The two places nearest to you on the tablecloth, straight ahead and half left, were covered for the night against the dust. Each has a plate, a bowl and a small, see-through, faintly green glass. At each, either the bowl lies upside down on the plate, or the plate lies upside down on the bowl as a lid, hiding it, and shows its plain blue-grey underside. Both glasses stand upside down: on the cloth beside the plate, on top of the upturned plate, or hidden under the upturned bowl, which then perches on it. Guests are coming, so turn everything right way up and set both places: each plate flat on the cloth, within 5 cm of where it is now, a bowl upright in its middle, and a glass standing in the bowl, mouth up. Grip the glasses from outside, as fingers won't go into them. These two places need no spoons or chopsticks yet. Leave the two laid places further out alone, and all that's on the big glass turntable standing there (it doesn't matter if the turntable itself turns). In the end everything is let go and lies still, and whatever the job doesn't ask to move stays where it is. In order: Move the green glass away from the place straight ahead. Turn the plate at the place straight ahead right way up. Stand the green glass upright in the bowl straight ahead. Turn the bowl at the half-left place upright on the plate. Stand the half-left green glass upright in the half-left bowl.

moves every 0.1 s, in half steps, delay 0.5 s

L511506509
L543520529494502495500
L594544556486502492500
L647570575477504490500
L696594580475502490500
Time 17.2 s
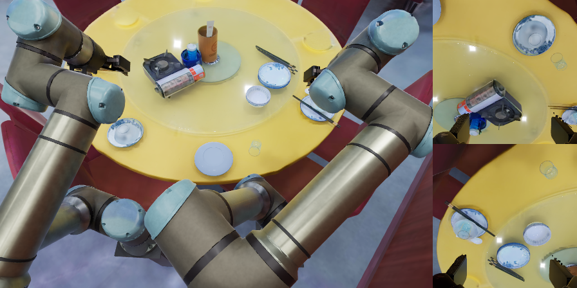C559 R582637386505588548400502507087 L426636395504586550400502505087

L734620571469502491500
L765646547467502494500
L676600521477502497500
L683612496477500500500
L705632472475498503500
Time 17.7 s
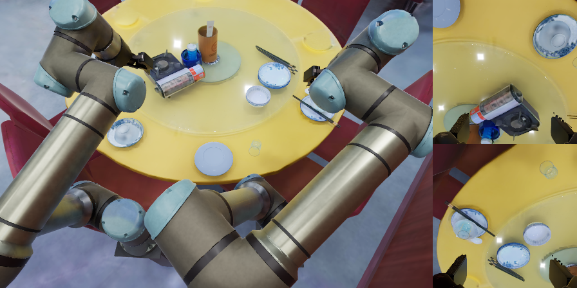C559 R582637386505588548400502507087 L449647407510591540401508507087

L683620473479500504500
L668622451481500508500
L665634431480498510500
L646622434483498509500
L617606432487498507500
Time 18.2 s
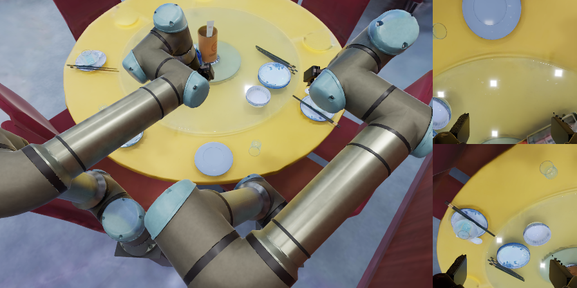C559 R582637386505588548400502507087 L498676411512598519401511505087

L604602426490498510500
L616622410486498512500
L568574442492498507500
L529532472
L508508493
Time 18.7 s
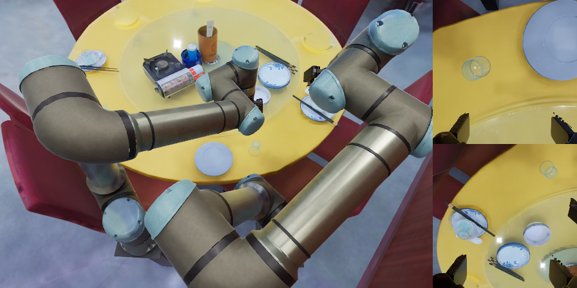C559 R582637386505588548400502507087 L530701399506600506400506503087

hold
hold
hold
L502510501500500500490
L503522505500500500490
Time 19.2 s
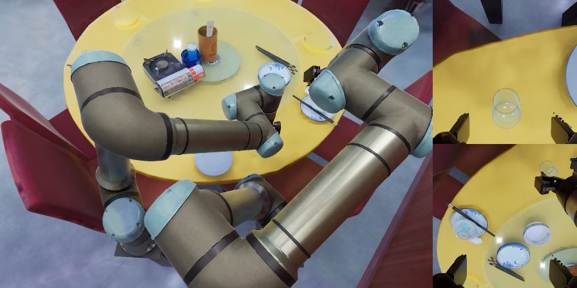C559 R582637386505588548400502507087 L546718387500600500400500502087

L503530505500500500490
L501530506
L500530503
L500530503
L500532503
L500530503
L500530503
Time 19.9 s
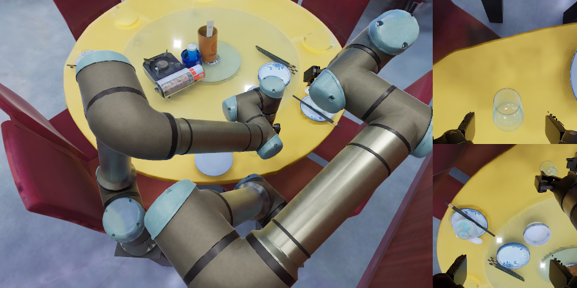C559 R582637386505588548400502507087 L546722388500600500400500502077

L500530500
L500524500
L500518500
L500510500
L500508500
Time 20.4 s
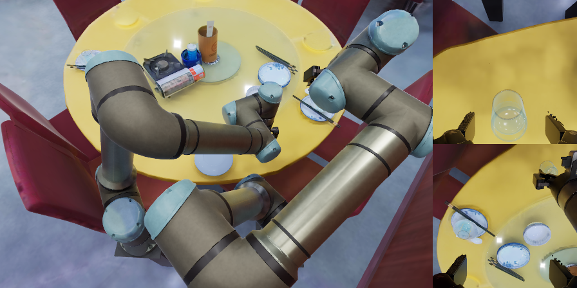C559 R582637386505588548400502507087 L546729388500600500400500502077

L500504500499500502460
L500502500499500502460
L500500500500500500460
L500500500500500500460
L500500500500500500460
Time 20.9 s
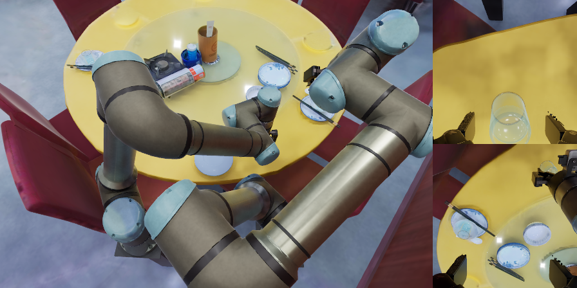C559 R582637386505588548400502507087 L546733388500600500400500502077

L500500500500500500460
L502490501500500500460
L502480501500500500460
L500440500
L502406501
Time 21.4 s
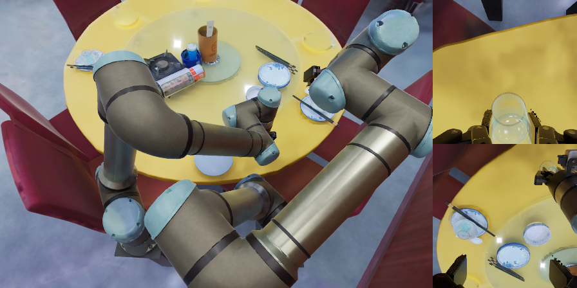C559 R582637386505588548400502507087 L546733388500600500400500502041

L504384501
L504386501
L502386501
L502384501
L502426501
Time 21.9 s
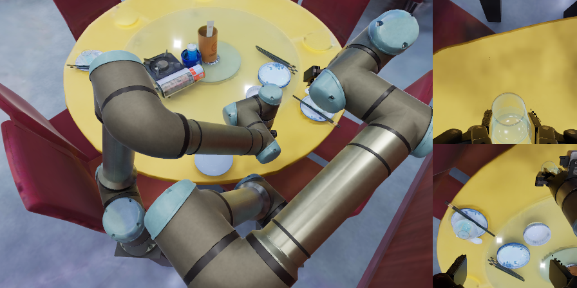C559 R582637386505588548400502507087 L546725388499600499400499502041

L502466501
hold
hold
L485502506
L443510521
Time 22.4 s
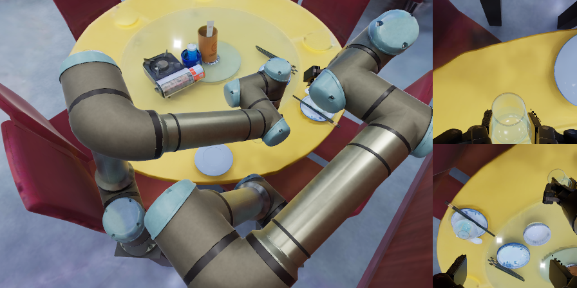C559 R582637386505588548400502507087 L546701388500600499400500502041

L381524542
L321538550
L276552546
L250562528
L238568503
L246570477
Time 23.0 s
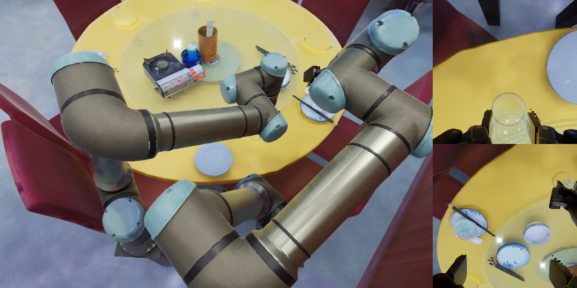C559 R582637386505588548400502507087 L537703391500600499400500502041

L268570456
L307562445
L354550447
L411530461
L462514480
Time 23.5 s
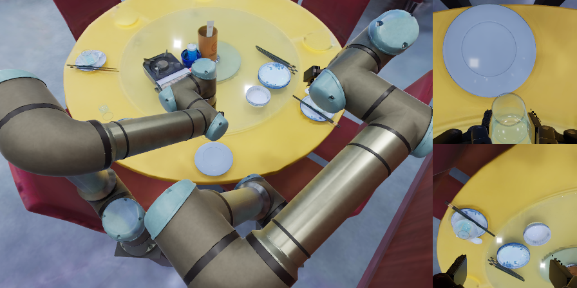C559 R582637386505588548400502507087 L482717396500600499400500502041

L491502495
hold
hold
hold
hold
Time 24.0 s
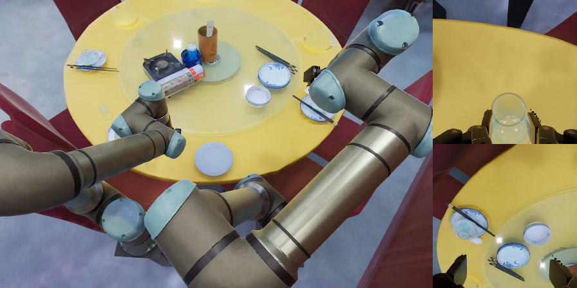C559 R582637386505588548400502507087 L452727386500600499400500502041

L502508501
L502516501
L500522500
L500522497
L501520498
L501516498
L500510500
L498508499
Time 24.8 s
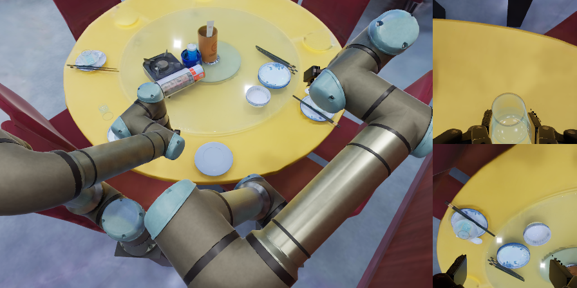C559 R582637386505588548400502507087 L452729386500600500400500502041

L500506500500500500534
L500504500500500500534
L500502500500500500534
L498502499500500500528
L500468497500500500527
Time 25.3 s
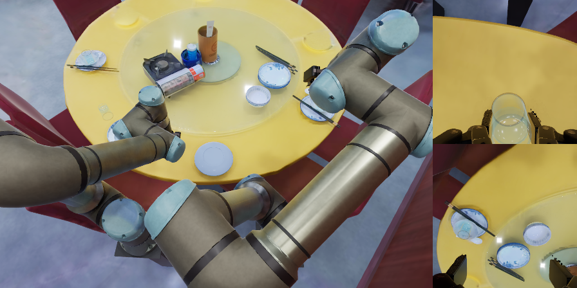C559 R582637386505588548400502507087 L452732386500600500400500502041

L500432497500500500515
L502402501500500500512
L502402501
L500402503
L502402501
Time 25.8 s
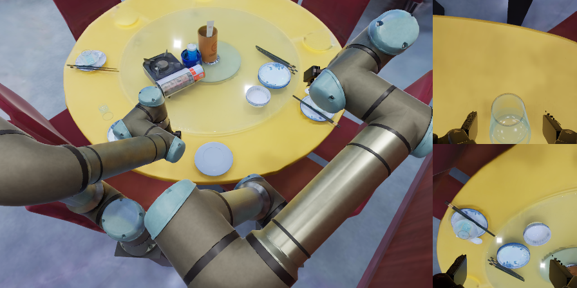C559 R582637386505588548400502507087 L452732386500600500400500502075

L502436501
L500472500
hold
hold
hold
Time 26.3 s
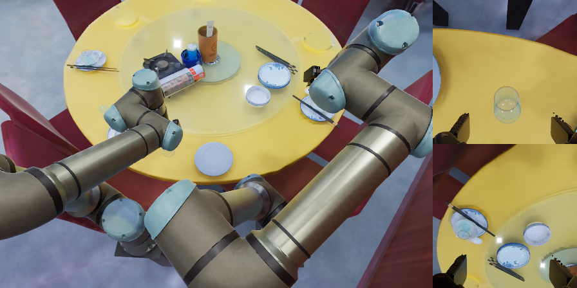C559 R582637386505588548400502507087 L452708386500600500400500502087

hold
R498512506498498503500
R491546518493490512500
R480594535482478526500
R461644546475468541500
R439678549469462552500
R414702539466458563500
R387708524463456567500
R366704502462458572500
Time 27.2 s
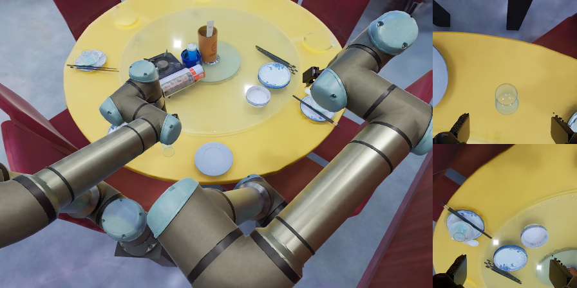C559 R581644389496590544400495501087 L452706386500600500400500502087

R351688480463464573500
R348666460463470573500
R352640445464476568500
R368612442468482561500
R388584442472488549500
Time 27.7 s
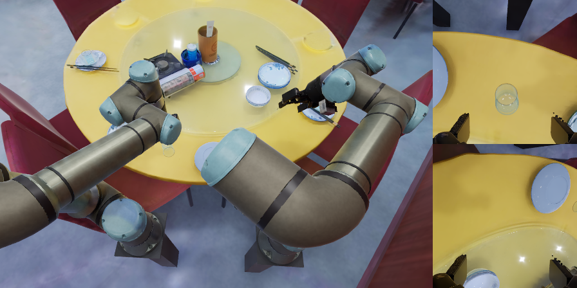C559 R561688396444582510418447479087 L452706386500600500400500502087

R416558452479492537500
R447532467486496522500
R477514484494498511500
R492504497
hold
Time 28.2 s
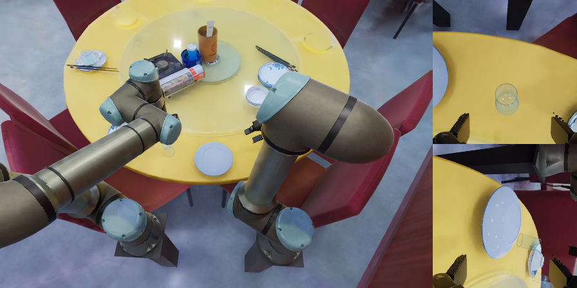C559 R529719386412543480459410487087 L452706386500600500400500502087

hold
hold
hold
R500510500500500500472
R501522498500500500472
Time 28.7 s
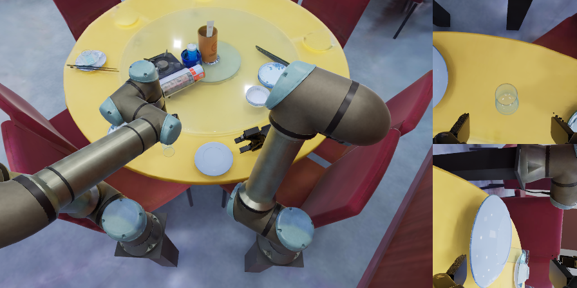C559 R523723381409532476469405491087 L452706386500600500400500502087

R498532496500500500474
R497534495500500500492
R492532494
R488530493
R479522491
R475518490
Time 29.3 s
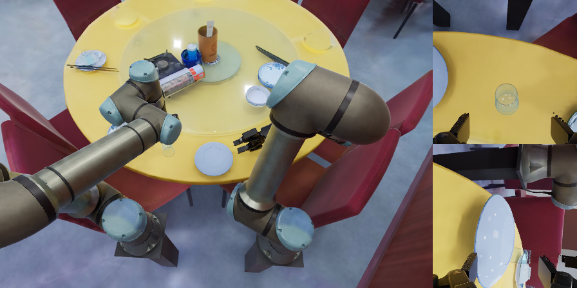C559 R523726381409532476469405491059 L452706386500600500400500502087

R470510489
R469508491
R467502490
R469500491
R479494494499500502500
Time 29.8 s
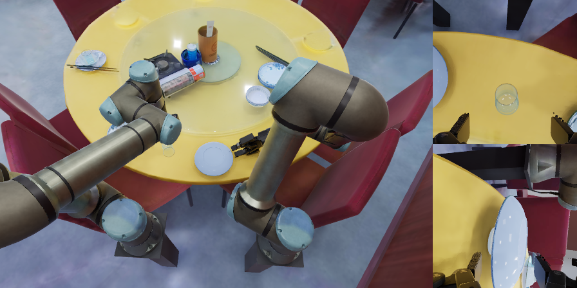C559 R520732380409533476469405491060 L452706386500600500400500502087

R490488497498500506500
R498482499497500510491
R500482500497500513491
R502482501496500515484
R500482500495500516493
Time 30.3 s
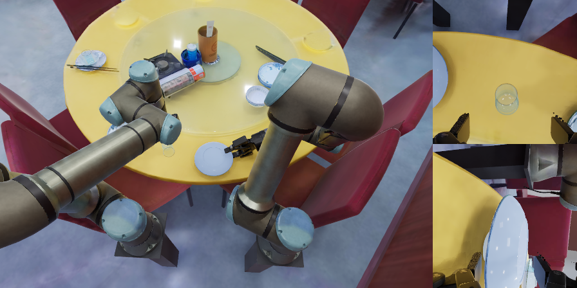C559 R513733378409532476469405491060 L452706386500600500400500502087

R497482500495500519486
R496482499495500519492
R493484499495500519485
R492486497494500518492
R490488497495500516484
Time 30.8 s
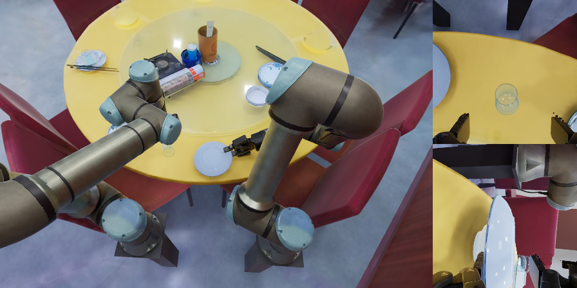C559 R513729378406522475479402494043 L452706386500600500400500502087

R488488496496500515491
R487486497497500513486
R487484497497500510493
R485482496498500506488
R485482496499500502494
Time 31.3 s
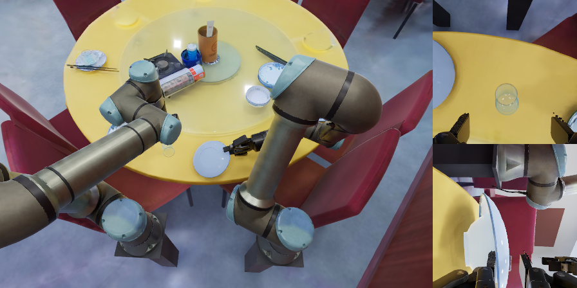C559 R511725378404507474493400499027 L452706386500600500400500502087

R484482495500500500487
R482482494500500500493
R487488495500500500493
R494492498500500500495
R500496500500500500495
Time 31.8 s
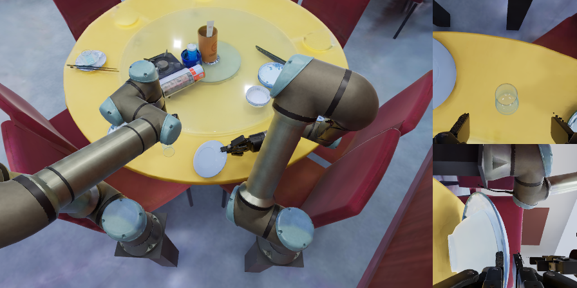C559 R508721377403500474500400500007 L452706386500600500400500502087

R500496500500500500495
R500484500
R500474500
R509442502
R516420505
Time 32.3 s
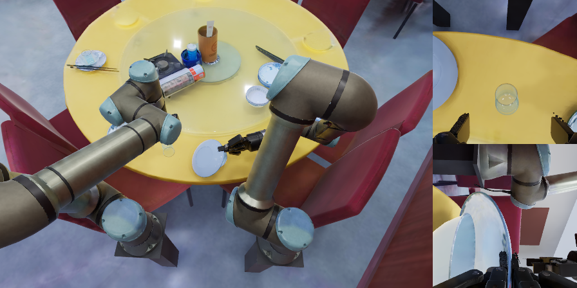C559 R506719376403500474500400500005 L452706386500600500400500502087

R535406510
R547414511
R563422517
R568428517
R574434520
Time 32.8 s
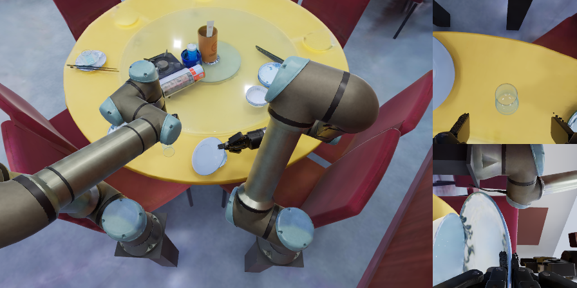C559 R507711377403500474500400500005 L452706386500600500400500502087

R578438518
R551462512457500490495
R522482504413500478495
R498498499381500468495
R500500500381500468495
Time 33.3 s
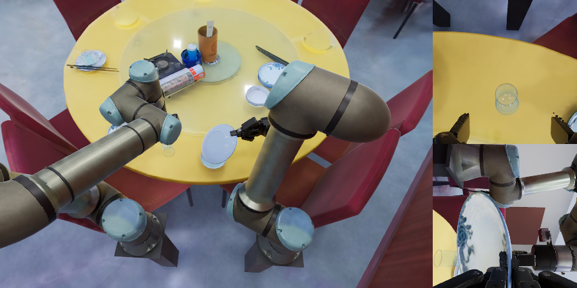C559 R520693380403500474500400500005 L452706386500600500400500502087

R500500500381500468495
R501500498381500468495
R501498498381500468495
R501498498382500469495
R500498500379500469495
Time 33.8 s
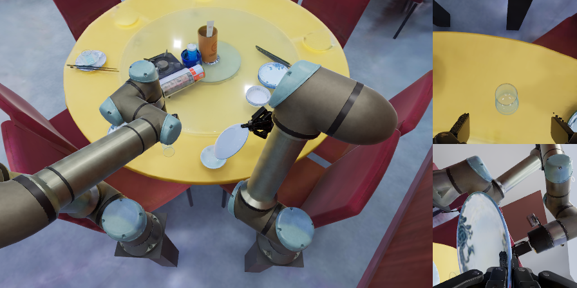C559 R526688382403500474485420558005 L452706386500600500400500502087

R500500500379500469495
R500500500379500469495
R500500500381500468495
R498500499381500468495
R500500500381500468495
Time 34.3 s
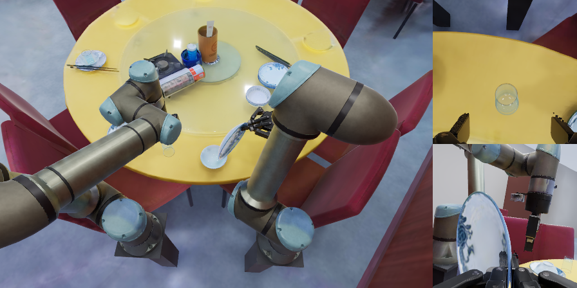C559 R527688382403500474474505597005 L452706386500600500400500502087

R500500500382500469495
R501498498379500469495
R500498500424500481495
R500498500466500491495
R498500499
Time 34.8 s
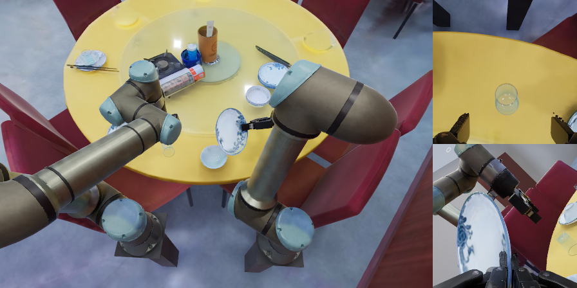C559 R527688382403500474487586550005 L452706386500600500400500502087

hold
hold
L507504501501500498500
L522516502502500491500
L544534502501498483500
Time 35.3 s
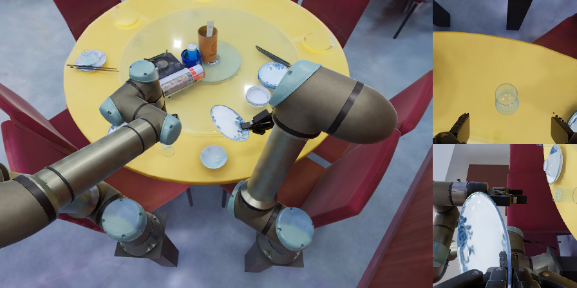C559 R527688382403500474500600500005 L452706386500600500400500502087

L561550500500498474500
L575558495499498469500
L581558487500498464500
L583554481500498462500
L579546473499500459500
L570536469498502460500
L558524464497502465500
L547514466499502472500
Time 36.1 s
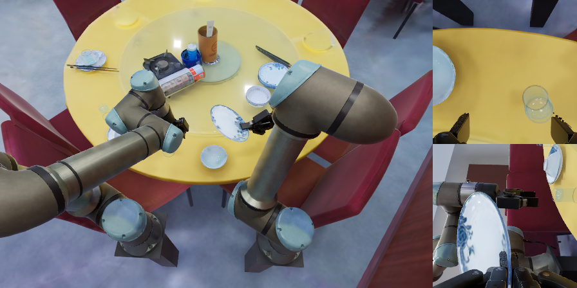C559 R526688382403500474500600500005 L466716386520598501402520500087

L535508469500502477500
L522506479500502484500
L509502489498502493500
hold
hold
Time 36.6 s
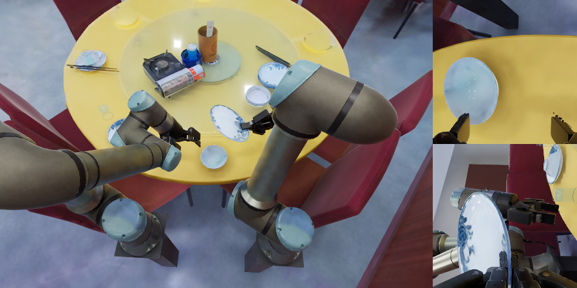C559 R526688382403500474500600500005 L481724379547588500412547501087

hold
hold
L506508502500500500460
L510516500500500500460
L514524498500500500460
